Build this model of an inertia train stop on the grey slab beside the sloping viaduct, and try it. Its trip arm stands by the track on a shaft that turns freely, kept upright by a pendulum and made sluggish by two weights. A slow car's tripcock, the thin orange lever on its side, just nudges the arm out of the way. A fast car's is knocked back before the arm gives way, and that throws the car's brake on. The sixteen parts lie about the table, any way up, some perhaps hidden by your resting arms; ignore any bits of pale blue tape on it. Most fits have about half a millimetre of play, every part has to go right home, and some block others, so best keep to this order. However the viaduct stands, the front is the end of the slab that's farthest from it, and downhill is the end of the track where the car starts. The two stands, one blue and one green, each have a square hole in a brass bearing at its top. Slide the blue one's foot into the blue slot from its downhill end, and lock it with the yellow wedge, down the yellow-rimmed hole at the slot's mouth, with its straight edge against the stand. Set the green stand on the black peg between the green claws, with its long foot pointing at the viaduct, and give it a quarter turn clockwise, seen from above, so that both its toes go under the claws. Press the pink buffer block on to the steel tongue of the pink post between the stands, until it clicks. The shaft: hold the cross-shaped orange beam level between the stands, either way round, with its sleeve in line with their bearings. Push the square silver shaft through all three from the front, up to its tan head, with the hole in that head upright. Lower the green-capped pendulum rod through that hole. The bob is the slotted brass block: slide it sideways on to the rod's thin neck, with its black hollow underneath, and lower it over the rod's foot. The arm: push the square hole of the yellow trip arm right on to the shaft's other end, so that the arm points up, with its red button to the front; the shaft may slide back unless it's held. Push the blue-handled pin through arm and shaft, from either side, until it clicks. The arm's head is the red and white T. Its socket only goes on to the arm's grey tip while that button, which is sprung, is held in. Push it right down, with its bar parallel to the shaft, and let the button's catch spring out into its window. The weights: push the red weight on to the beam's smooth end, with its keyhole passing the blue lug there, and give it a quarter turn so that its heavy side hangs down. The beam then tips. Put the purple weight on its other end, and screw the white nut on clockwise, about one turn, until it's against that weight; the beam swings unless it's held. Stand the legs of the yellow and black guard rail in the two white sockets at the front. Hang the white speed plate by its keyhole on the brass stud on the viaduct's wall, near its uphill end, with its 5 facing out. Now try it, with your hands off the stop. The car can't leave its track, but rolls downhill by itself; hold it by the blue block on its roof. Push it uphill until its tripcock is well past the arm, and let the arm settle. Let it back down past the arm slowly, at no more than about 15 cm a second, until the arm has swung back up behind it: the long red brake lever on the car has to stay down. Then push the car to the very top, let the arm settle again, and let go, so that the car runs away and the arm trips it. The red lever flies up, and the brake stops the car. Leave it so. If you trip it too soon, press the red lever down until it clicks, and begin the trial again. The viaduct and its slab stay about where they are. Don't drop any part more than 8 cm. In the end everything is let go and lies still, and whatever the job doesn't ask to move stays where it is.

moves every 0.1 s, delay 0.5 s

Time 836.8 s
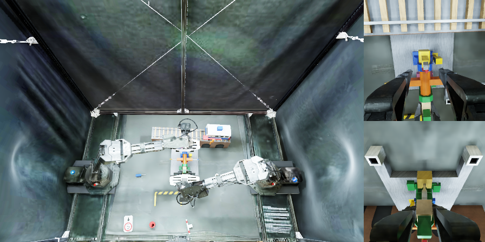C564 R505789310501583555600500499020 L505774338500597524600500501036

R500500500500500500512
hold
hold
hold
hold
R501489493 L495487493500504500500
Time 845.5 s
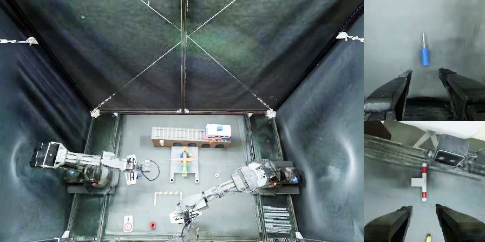C564 R507795249507596474597500525031 L437795308510599503513502401036

L500510499
L500518499
L498520500
L496519500
L496517501
L496515501
L494514501
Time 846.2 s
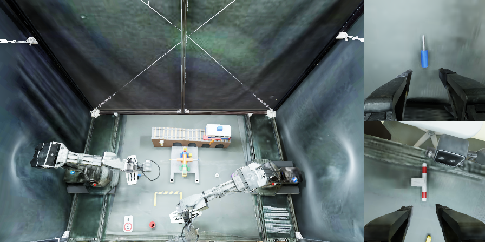C564 R507795249507596474597500525031 L438796308511599503513501401036

L494511501
L494511501
L494511501
L494512501
L494509501
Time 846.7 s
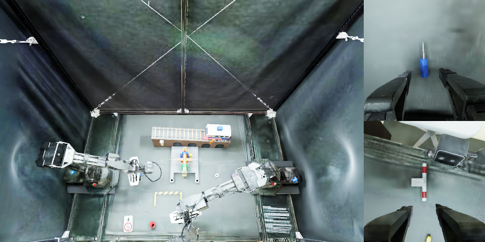C564 R507795249507596474597500525031 L439803308511599503513501401036

L493506501
L493504501
L493503501
L493503501
L493503501
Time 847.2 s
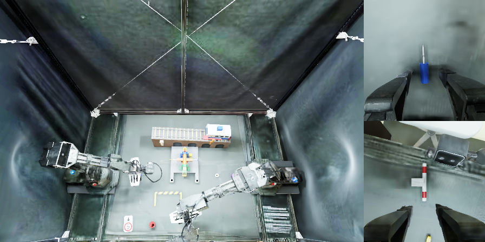C564 R507795249507596474597500525031 L440806308511599503513501401036

L493503501
L493503501
L494503501
L496502501
hold
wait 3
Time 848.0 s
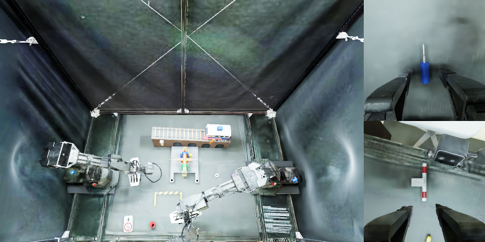C564 R507795249507596474597500525031 L439807308510599503513501401036

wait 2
L501499501500500499463
L501499500500500499463
L500499500500500500478
L500500500500500500489
L500500500500500500489
L500500500500500500489
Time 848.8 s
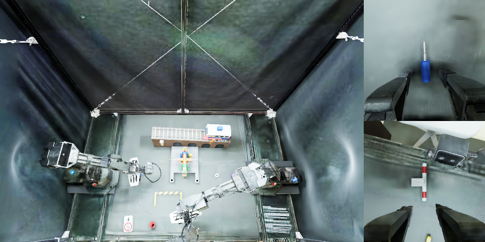C564 R507795249507596474597500525031 L438808308510599503513502401036

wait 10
L500487501
L500473502500501500490
L516465509499503497490
L533463516498504495490
L540470520498504494490
L540477520499503495490
L538482518499503495490
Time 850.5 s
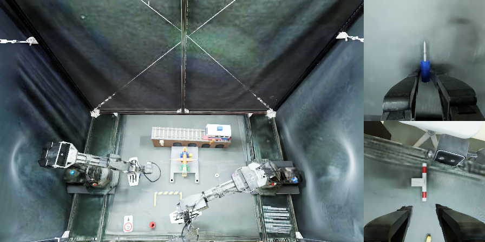C564 R507795249507596474597500525031 L437805308510599503513502401011

L539484519499503495490
L539486521499502495490
L539487520500502495490
L540488521500502495490
L540489522500502496490
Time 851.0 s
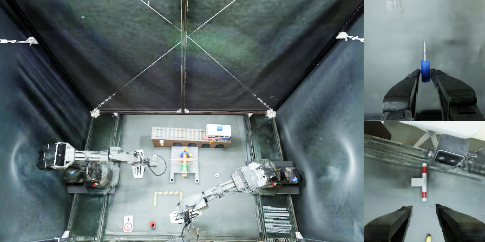C564 R507795249507596474597500525031 L447794315514599501507500400011

L539489523501502496490
L539491523501502496490
L539491523501502495490
L537492521501502495490
L527493515500502496490
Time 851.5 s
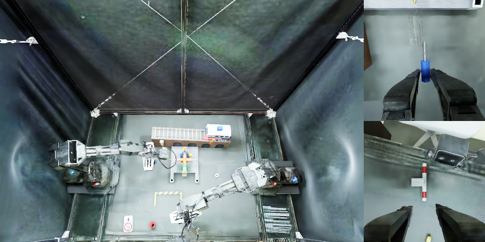C564 R507795249507596474597500525031 L463790325520598500503499400011

L525493511500501497490
L524494509500501497490
L523494508501501497490
L521493507501501497490
L518493506501501497490
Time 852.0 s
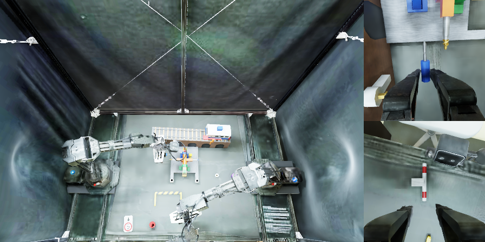C564 R507795249507596474597500525031 L477789335523597500500500400011

L515493505500501497490
L514492505500501497490
L514492505
L514492505
L513493504
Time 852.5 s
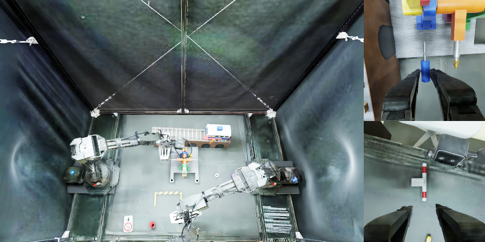C564 R507795249507596474597500525031 L484789338525597500499500400011

L510492503501500497490
L508492502
L507491501501500497490
L506492501
L507491501
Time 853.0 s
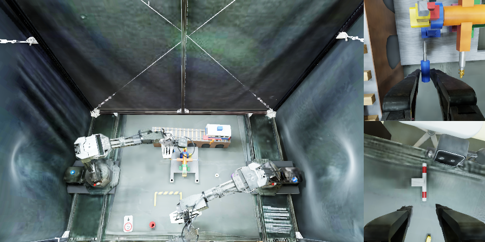C564 R507795249507596474597500525031 L488789340525597500499500400011

L507491501
L506492501
L506492501
L506492501
L506492501
L506492501
L506492500
L504494500
L503496499
L502496499
L501496499
L501497499
